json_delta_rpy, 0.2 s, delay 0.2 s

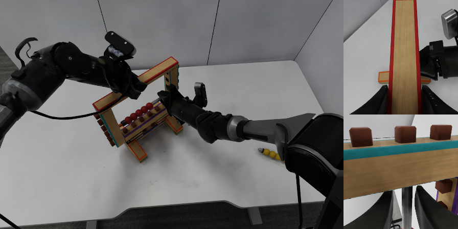R 425 19 147, 75 56 -35, -28 -21 -94, 21. L 383 83 269, 40 -52 -76, -80 -61 0, 31. Camera -3 8 704, 54 -2 -84, -5 -100 -1

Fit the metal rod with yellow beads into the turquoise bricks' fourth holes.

{"right": {"position": {"x": -21.2, "y": -23.2, "z": 7.3}, "rotation": {"roll": -3.4, "pitch": -0.4, "yaw": 0.1}}, "left": {"grip": 0.00}}
